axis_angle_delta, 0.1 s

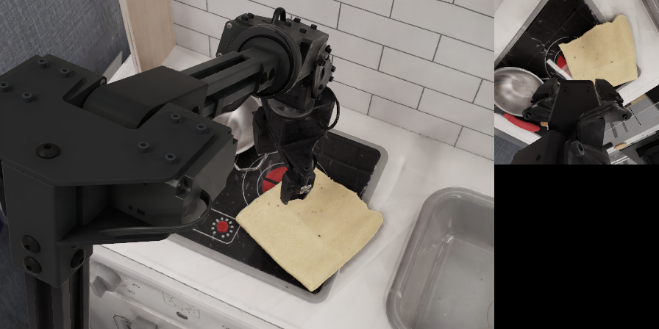R 327 11 55, -8 4 -100, -66 -75 3, 56. Camera -4 -128 598, 49 26 -83, 46 -89 0

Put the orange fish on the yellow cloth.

position: -2.7 4.6 0.5; rotation: -0.07 -0.10 -0.99 18.1
